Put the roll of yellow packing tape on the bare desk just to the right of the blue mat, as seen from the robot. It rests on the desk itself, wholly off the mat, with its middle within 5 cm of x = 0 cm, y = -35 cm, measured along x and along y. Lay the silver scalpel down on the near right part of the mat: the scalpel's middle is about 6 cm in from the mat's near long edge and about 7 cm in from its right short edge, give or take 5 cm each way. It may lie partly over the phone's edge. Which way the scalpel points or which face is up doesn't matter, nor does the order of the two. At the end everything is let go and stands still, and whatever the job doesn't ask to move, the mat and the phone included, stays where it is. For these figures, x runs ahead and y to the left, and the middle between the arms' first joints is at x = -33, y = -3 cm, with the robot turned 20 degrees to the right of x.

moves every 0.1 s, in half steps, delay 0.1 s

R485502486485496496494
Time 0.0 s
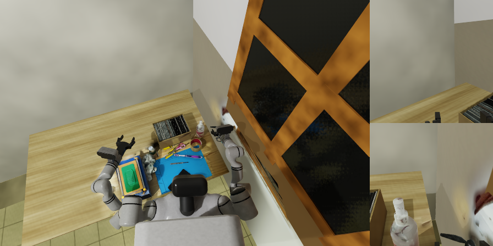C557 R547792425484561578598499521064e565776323 L409759393518528594598504480065e414777290

R471506469471492492494
R456500463470488488490e524454565
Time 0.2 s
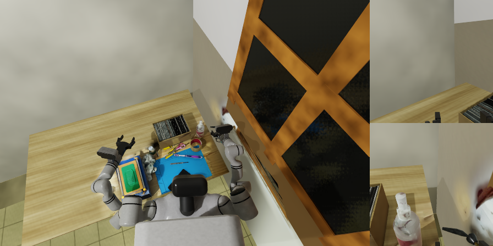C557 R544793422483569571597499524059e566773327 L409759393518528594598504480065e414777290

R453504454472490488493e520454557
R470500467482492491500
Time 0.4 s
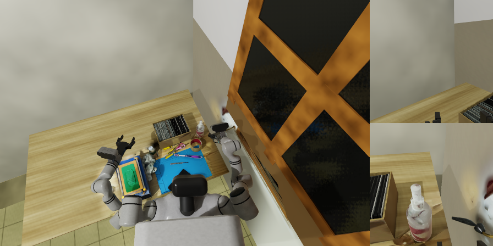C557 R538794417484577562596499527054e567769333 L409759393518528594598504480065e414777290

R466502466479492492493
R456506455474492491493
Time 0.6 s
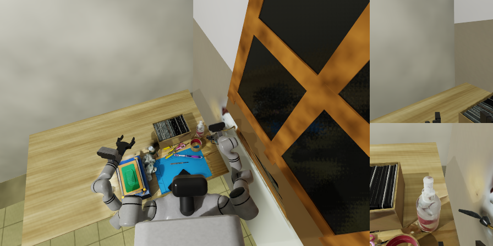C557 R536795414484581556596498529051e566766337 L409759393518528594598504480065e414777290

R458500464479492492500
R462502465479492492493e490464535
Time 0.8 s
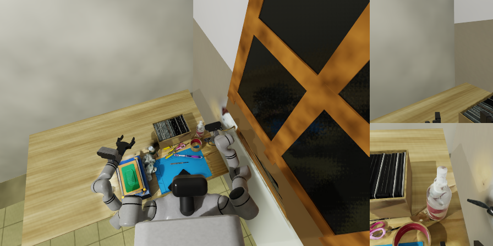C557 R531795409485586549595498532047e563763341 L409759393518528594598504480065e414777290

R461504460477492494494e490462535
R466500466481492493500
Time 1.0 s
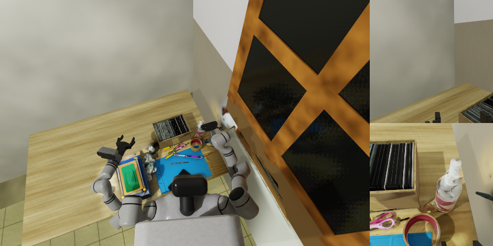C557 R527796405486590540594499535042e562759344 L409759393518528594598504480065e414777290

R480500482491496495500
R481502485490496497493
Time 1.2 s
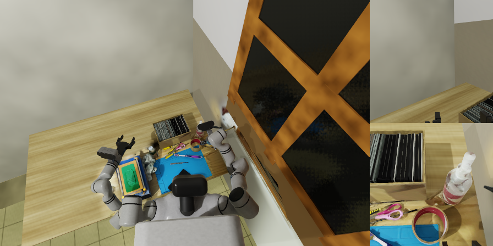C557 R524796403487592537593499536041e560757346 L409759393518528594598504480065e414777290

R481504480488496497493e496478515
R479502480490496497500e498476516
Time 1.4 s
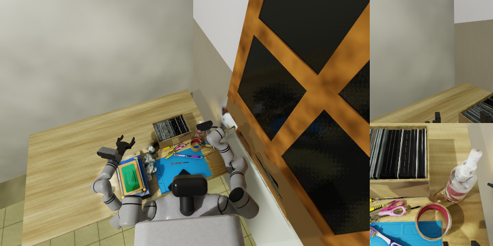C557 R522796400487594532593500538035e559755348 L409759393518528594598504480065e414777290

R487500488493498496500
R490500491493498496500
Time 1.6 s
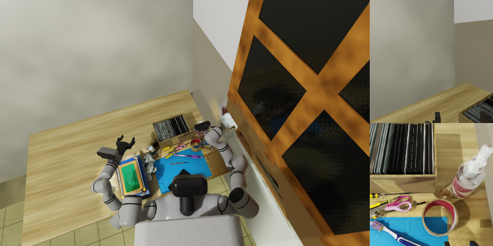C557 R521797399488595530592499538034e559753349 L409759393518528594598504480065e414777290

R489500489494498498500
R489500489494498498500
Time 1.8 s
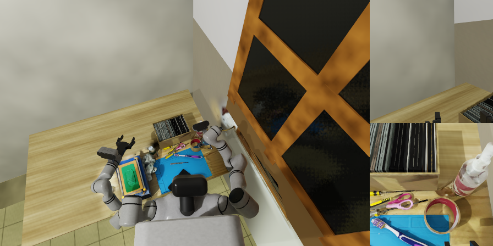C557 R520796398489595528592499539034e558752349 L409759393518528594598504480065e414777290

R487502488492498498500e505480512
R487500488494498498500e509478511
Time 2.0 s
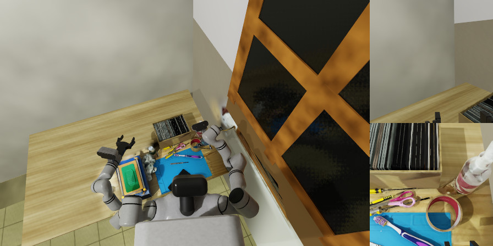C557 R518797397489596525592500539034e558751350 L409759393518528594598504480065e414777290

R499496498
hold
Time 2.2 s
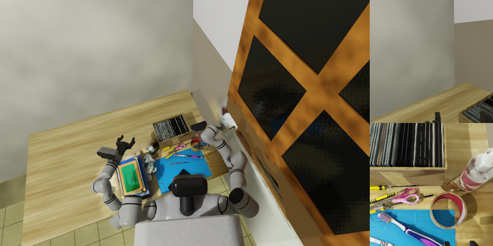C557 R518797396490597524592500540034e558750351 L409759393518528594598504480065e414777290

hold
hold
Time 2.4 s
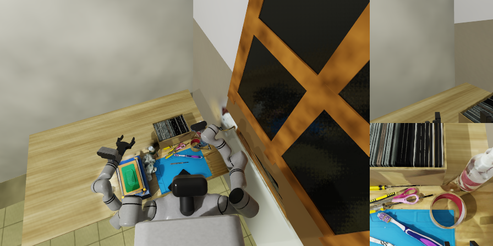C557 R518797397490597524592500539034e558749351 L409759393518528594598504480065e414777290

hold
R481514509
R464528519
R448536523
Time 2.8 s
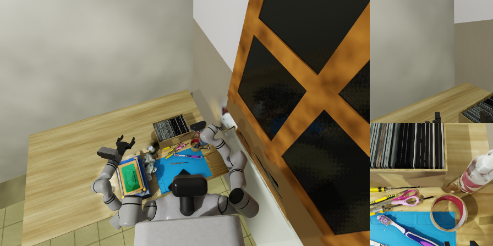C557 R515799398490597524592500539034e556749351 L409759393518528594598504480065e414777290

R446538524
R460526516
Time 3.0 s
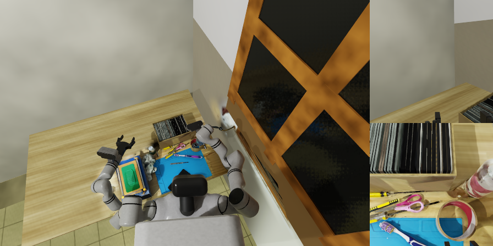C557 R510803401490597524592500539034e553749351 L409759393518528594598504480065e414777290

R465534515
R461548520
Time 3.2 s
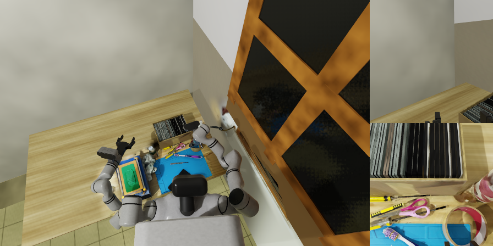C557 R506808404490596524592500539034e549749351 L409759393518528594598504480065e414777290

R470538512
R480542511e490498499
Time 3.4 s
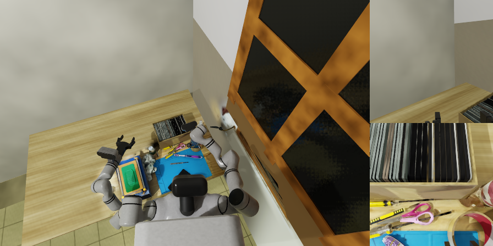C557 R503812405490596524592500540034e547749351 L409759393518528594598504480065e414777290

R486558515e490502497
R489546509
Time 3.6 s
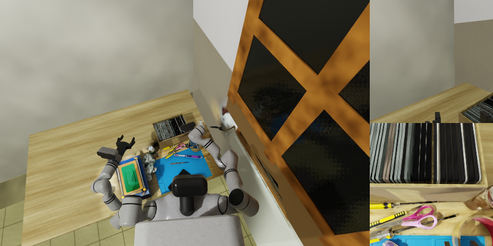C557 R502816406490597524592500539034e546749351 L409759393518528594598504480065e414777290

R491530504
R495526505
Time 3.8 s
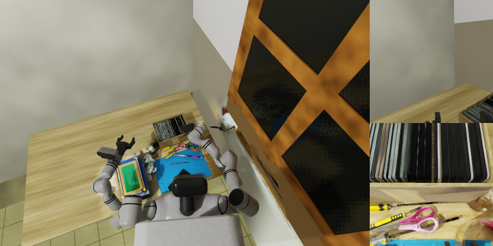C557 R501820407490596524592500540034e545750350 L409759393518528594598504480065e414777290

R498518501500498500466
R498508499500500500466
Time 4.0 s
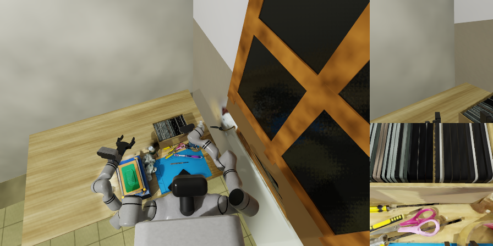C557 R501821408489596524592500540014e545750350 L409759393518528594598504480065e414777290

R501504498498500499479
R501504498498500499495
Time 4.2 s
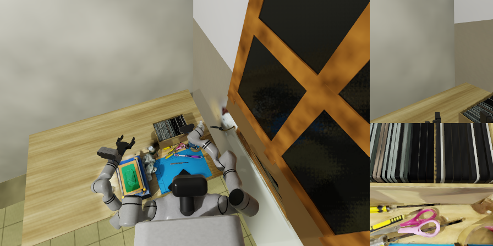C557 R501821408489596524592500540006e545750350 L409759393518528594598504480065e414777290

R501502498500500500495
R501502498500500500495
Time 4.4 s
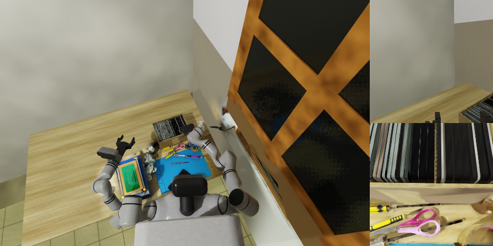C557 R501821408489596524592500540006e545750350 L409759393518528594598504480065e414777290

R501488496
R504474495
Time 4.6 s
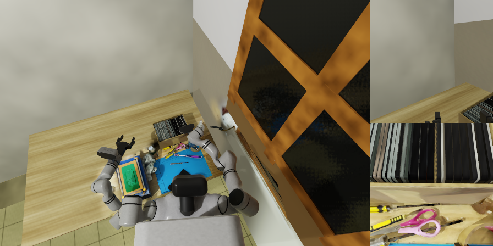C557 R501821407490597524592500540006e545750350 L409759393518528594598504480065e414777290

R513454491
R524440488
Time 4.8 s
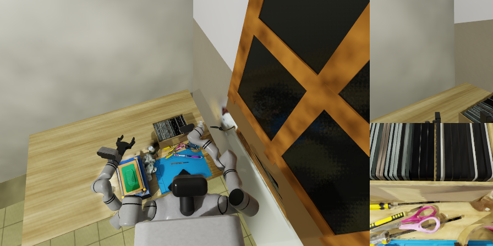C557 R502815405489597524591500541006e547749351 L409759393518528594598504480065e414777290

R521464491e526488509
R510488501e515490506
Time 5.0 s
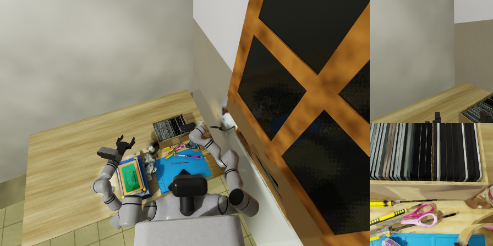C557 R504812405490597524592500540006e549749351 L409759393518528594598504480065e414777290

hold
R499498504
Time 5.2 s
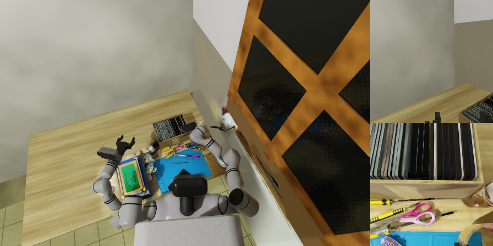C557 R504812405490597524592500540006e550748352 L409759393518528594598504480065e414777290

R499498502
hold
R523498492
R547498482
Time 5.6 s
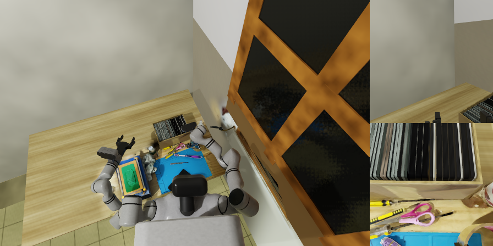C557 R504812404489596524591500541006e552749351 L409759393518528594598504480065e414777290

R569504473
R572502472
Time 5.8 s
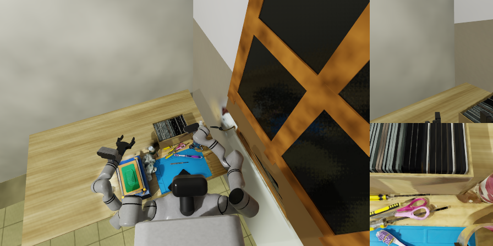C557 R513812401489596524591500541006e558752350 L409759393518528594598504480065e414777290

R572502472
R563524476
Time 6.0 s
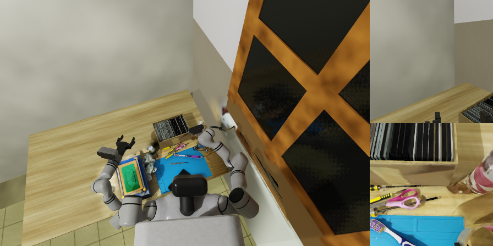C557 R518812399489596524591500541006e563754348 L409759393518528594598504480065e414777290

R556546478
R547550480
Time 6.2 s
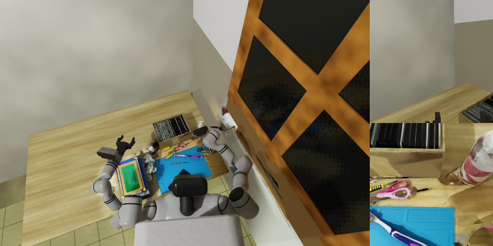C557 R523816396489596524591500541006e567757345 L409759393518528594598504480065e414777290

R530536490
R511526497
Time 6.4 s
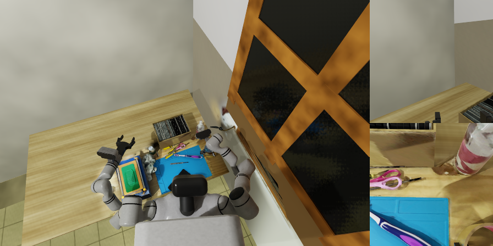C557 R527820395490597524592500540006e570759342 L409759393518528594598504480065e414777290

R502516501
R501512498
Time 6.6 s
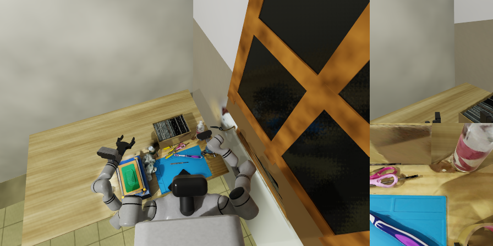C557 R527821395490596524592500540006e571760341 L409759393518528594598504480065e414777290

R501506498500500500524
R501504498498500499524
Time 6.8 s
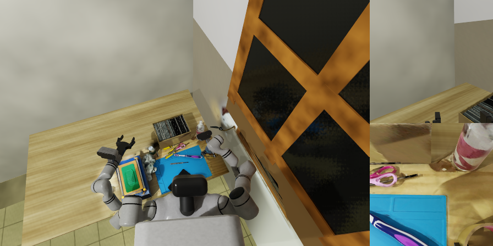C557 R527822395490597524592500540017e571760341 L409759393518528594598504480065e414777290

R501502498500500500519
hold
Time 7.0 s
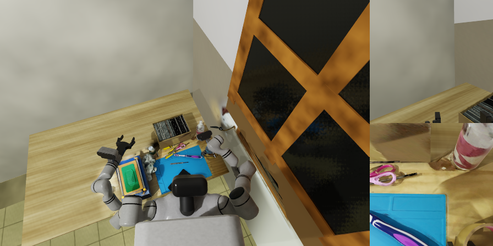C557 R527822395490597524592500540028e571761341 L409759393518528594598504480065e414777290

hold
hold
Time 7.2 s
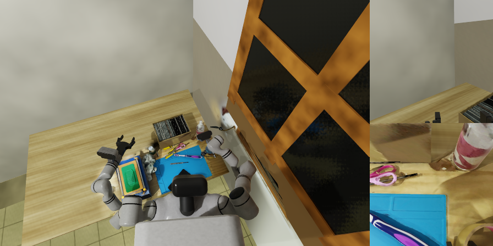C557 R527822395490596524592500540029e571761341 L409759393518528594598504480065e414777290

hold
R502482494
R505460491
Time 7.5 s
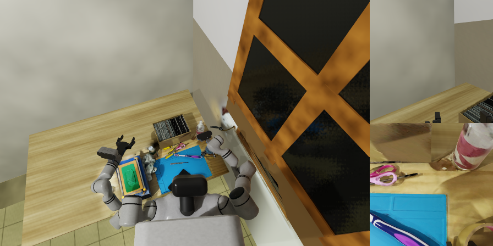C557 R527821394490597524592500540029e571760341 L409759393518528594598504480065e414777290

R509430484
R513412477
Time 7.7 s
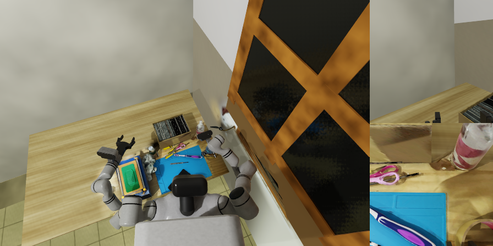C557 R528813392489597524592500540029e572758343 L409759393518528594598504480065e414777290

R516416465
R517424455
